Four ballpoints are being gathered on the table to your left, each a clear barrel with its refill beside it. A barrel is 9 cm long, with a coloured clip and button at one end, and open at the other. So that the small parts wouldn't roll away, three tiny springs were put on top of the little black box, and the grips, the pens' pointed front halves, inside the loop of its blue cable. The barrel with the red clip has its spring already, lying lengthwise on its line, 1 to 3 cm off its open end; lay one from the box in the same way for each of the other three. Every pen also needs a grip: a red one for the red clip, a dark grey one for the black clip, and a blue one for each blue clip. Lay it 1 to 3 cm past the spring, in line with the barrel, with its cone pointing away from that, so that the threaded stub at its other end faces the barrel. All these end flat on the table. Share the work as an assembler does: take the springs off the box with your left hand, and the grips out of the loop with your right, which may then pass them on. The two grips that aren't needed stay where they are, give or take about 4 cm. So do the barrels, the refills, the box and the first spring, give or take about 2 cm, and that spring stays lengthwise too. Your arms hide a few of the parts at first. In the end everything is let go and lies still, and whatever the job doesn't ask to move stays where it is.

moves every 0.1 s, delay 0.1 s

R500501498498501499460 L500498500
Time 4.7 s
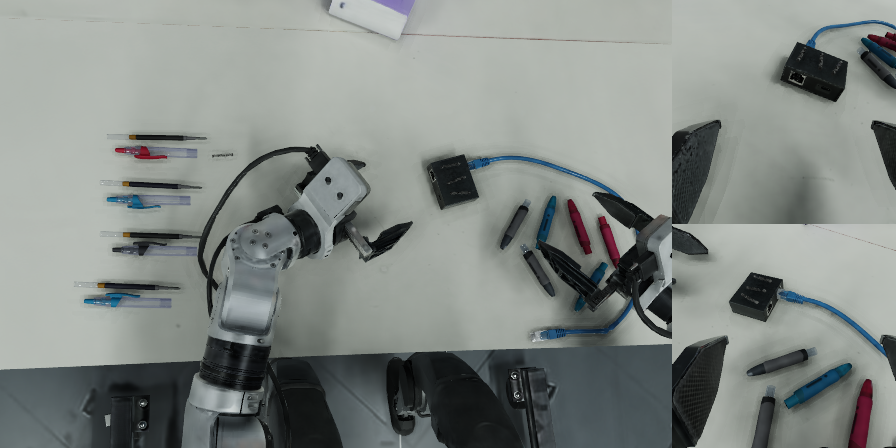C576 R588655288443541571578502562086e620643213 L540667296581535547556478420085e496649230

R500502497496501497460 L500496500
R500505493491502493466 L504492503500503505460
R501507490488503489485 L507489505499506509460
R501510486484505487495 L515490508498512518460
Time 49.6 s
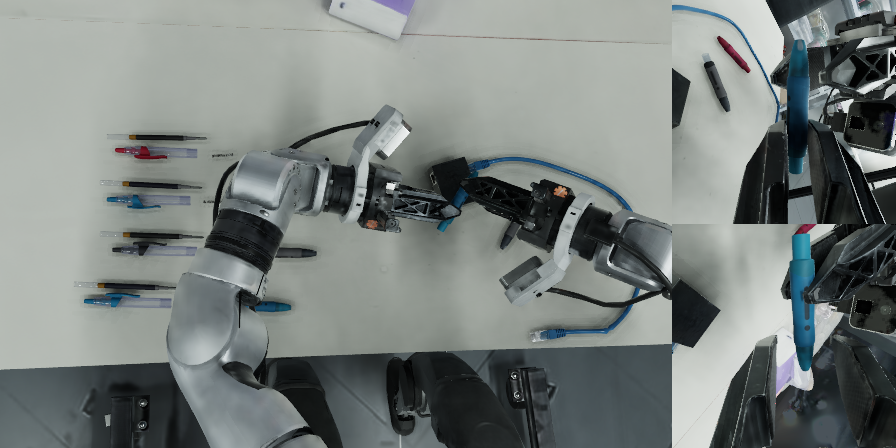C576 R556646294427551546442419498030e626610246 L554649287599512488505412453010e494629255

R512493493 L497504494
R521487487 L493507488
R533484484 L485509487504503504491
R537485482 L480508488509505506491
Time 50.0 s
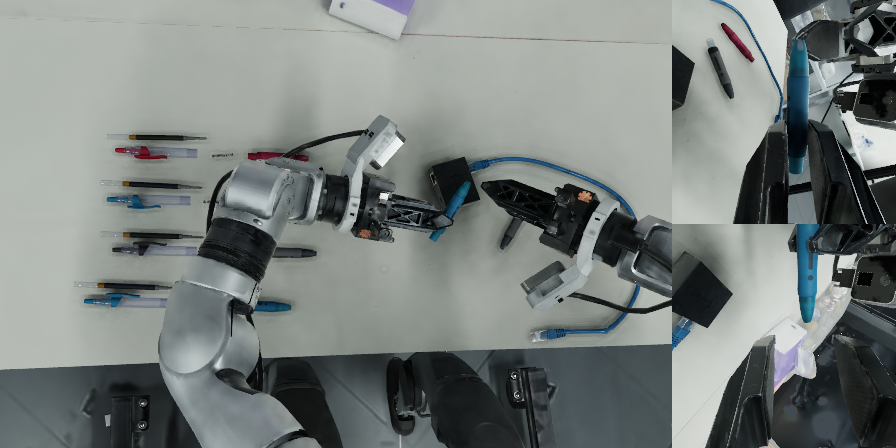C576 R563643292429551548441420498031e629606242 L552651284598514488507412453010e492629253

R542490485499498502500 L471511496515510515491
R543494487498497502500 L466512502519513520491
R534498492 L460513508522515525491
R525499494 L456516510523515526491
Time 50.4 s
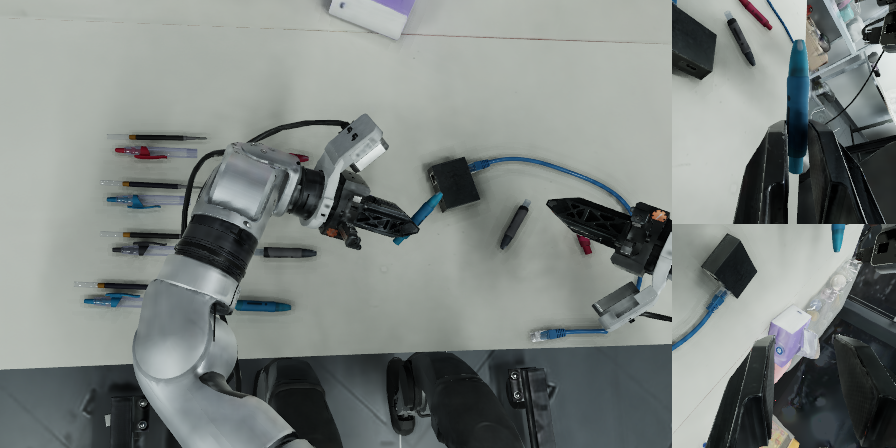C576 R578640288428551547441419497031e632599231 L542653284592534480514424436010e489624253

R511500496 L455516510523515527491
R506501498 L455516510523515528491
R502502499 L454514511524515528491
R502502500 L455513512524516528491
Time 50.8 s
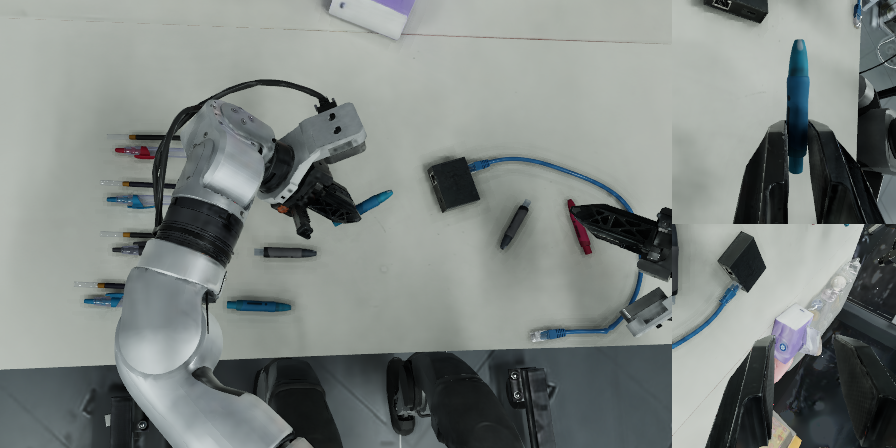C576 R581639286427550546442419496031e633598228 L527658288573566480520451415010e487617254

R502501500 L456512512524517527491
R502501500 L456512513524517528491
L460513512522515524491
L466514511519513521491e493490493
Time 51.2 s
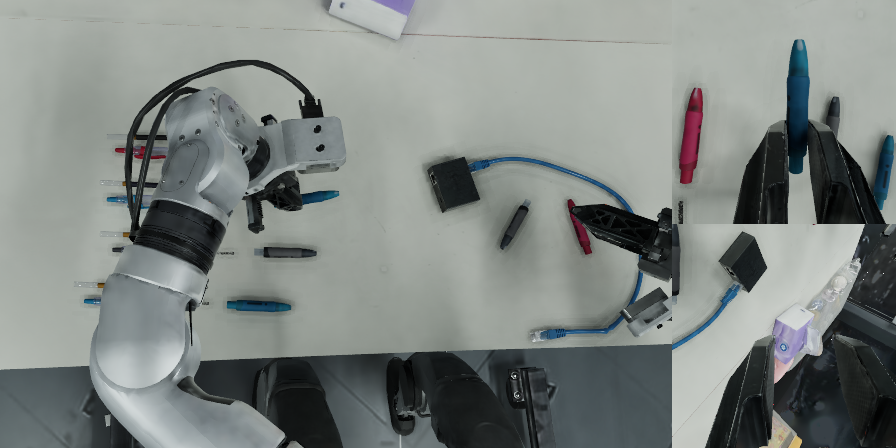C576 R582639286427551546442419497031e633598228 L512662291545589490512483402010e484613252

L479519508512508513491e497497496
L487526503506504508491
L495526502503502503491
L494522502
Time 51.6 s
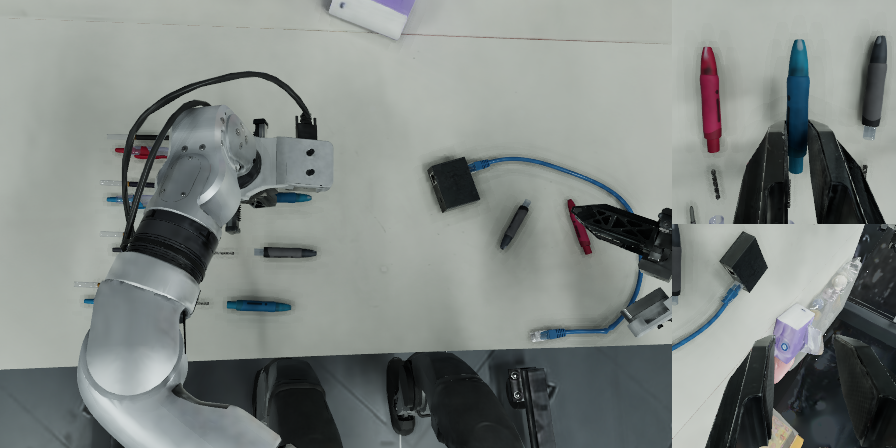C576 R582639286427550546442419497031e633598228 L506669293531595498502498400010e482612251

L495514502
L495508502
L496504502
L497503501
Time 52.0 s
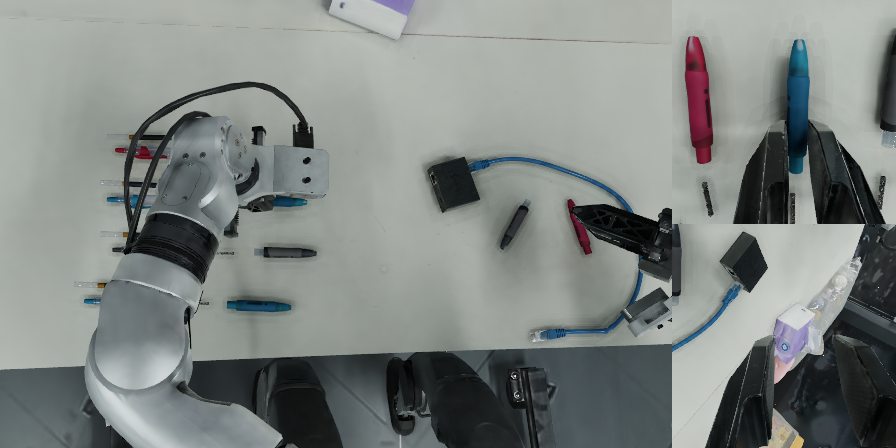C576 R582639286427550546442418497031e633598228 L506673293531595499501499400010e483615251

L496502501
L496502501
L496502500
L498502500
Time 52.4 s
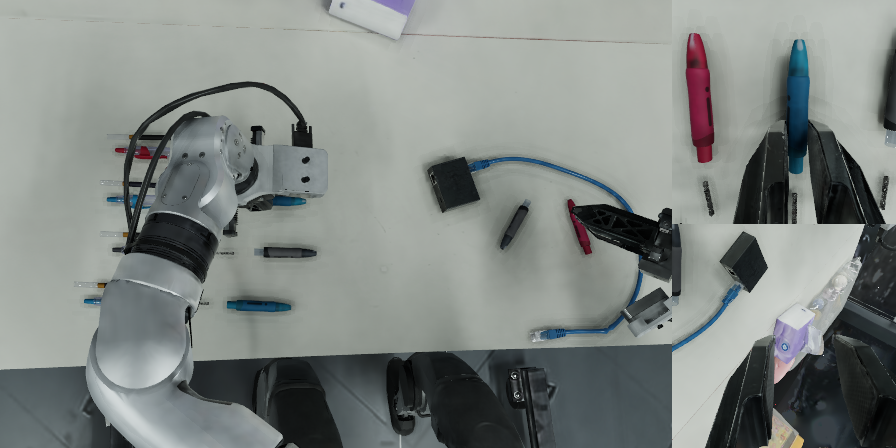C576 R582639286427550546442418497031e633598228 L505673294530595500502499400010e483615251

hold
hold
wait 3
L500500500500500500517
L500501500500500500517
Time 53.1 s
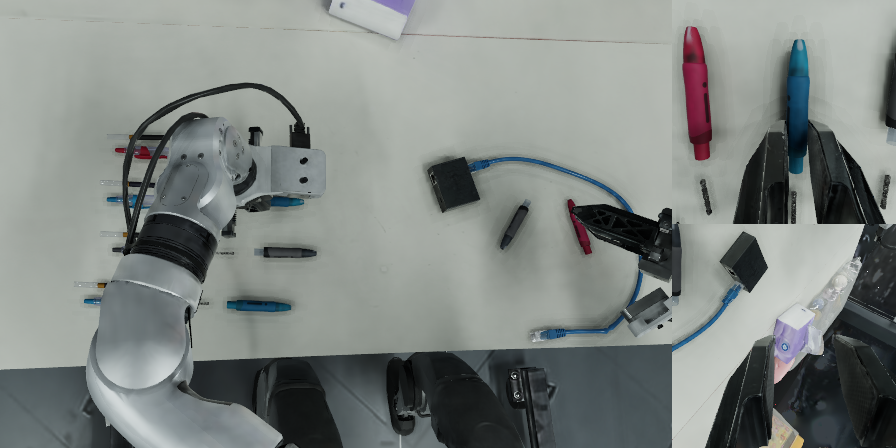C576 R582640286427550546442418497031e633598228 L505674294530595500502499400011e483615251

L500500500500500500513
L500498500
L500485500500500500525
L499472499500500500524
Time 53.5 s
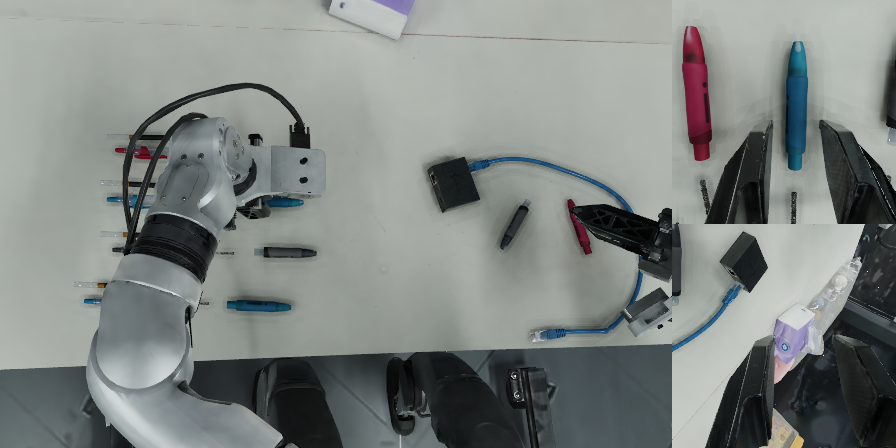C576 R582640286427550546442418497031e633598228 L505674294530596500503499400031e483614250

L493464490500500500513
L489463480
L484471472
L485479469
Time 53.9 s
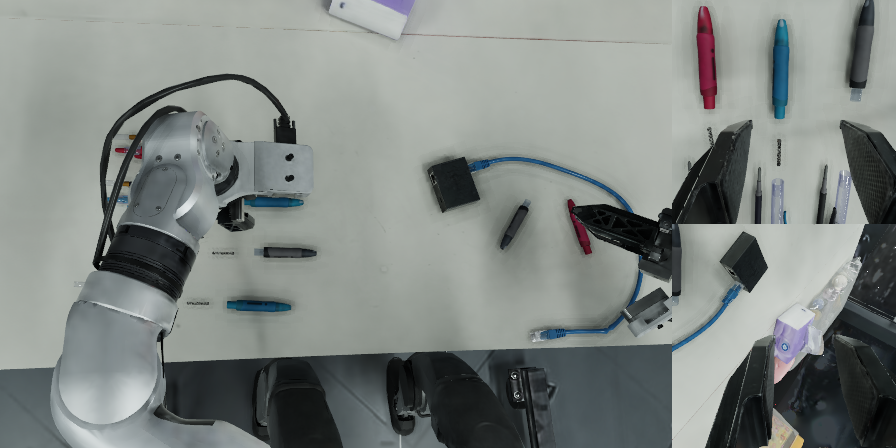C576 R582640286427550546442418497031e633598228 L499662290528596501505500400049e479608246

L492489477
L499494487
L504498496
L501499497
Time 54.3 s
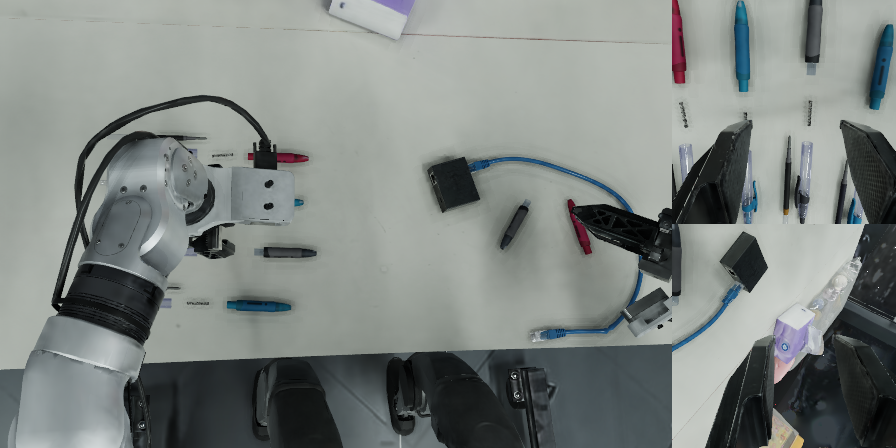C576 R582640286427550546442418497031e633598228 L496658283528596500503499400049e475604239

hold
hold
hold
hold
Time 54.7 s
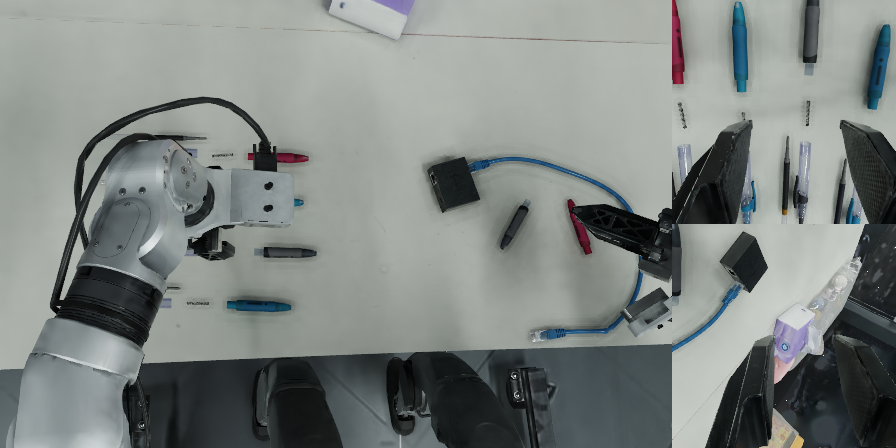C576 R582640286427550546442418497031e633598228 L496658283529596500503499400049e475604238

hold
hold
hold
hold
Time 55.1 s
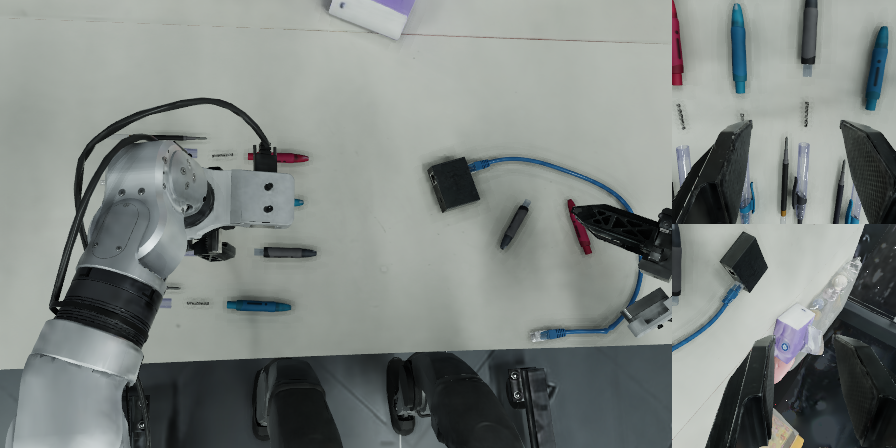C576 R582640286427550546442418497031e633598228 L496658283529596500503499400049e475604238

hold
hold
hold
hold
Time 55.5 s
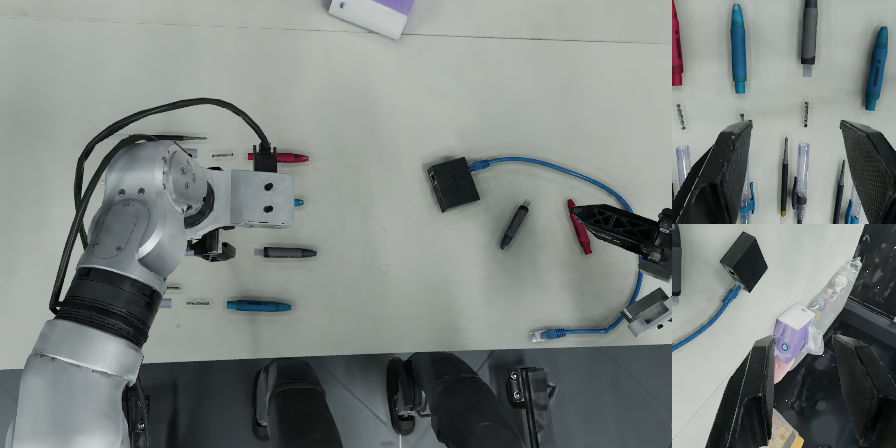C576 R582640286427550546442418497031e633598228 L496658282529596500503499400049e475604238

hold
hold
hold
hold
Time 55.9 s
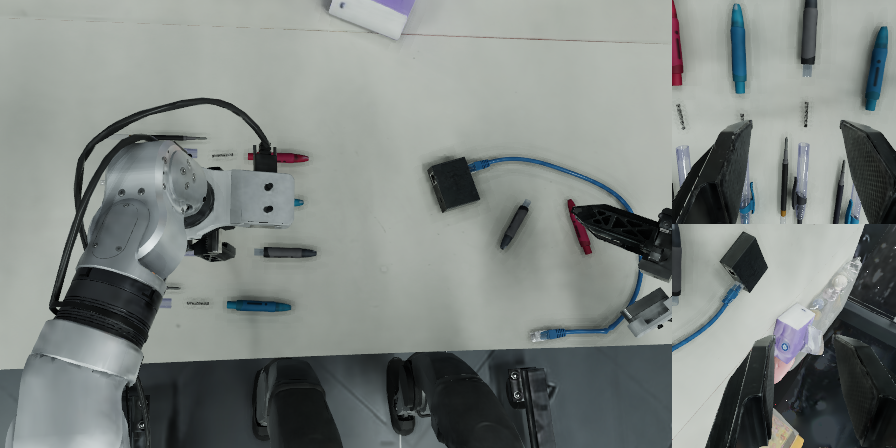C576 R582640286427550546442418497031e633598228 L496658282529596500503499400049e475604238

hold
hold
hold
hold
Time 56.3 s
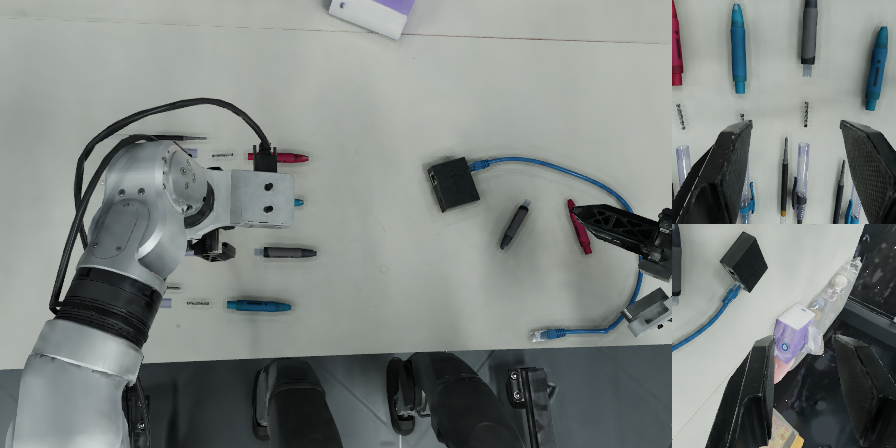C576 R582640286427550546442418497031e633598228 L496658282529596500503499400049e475604238

done
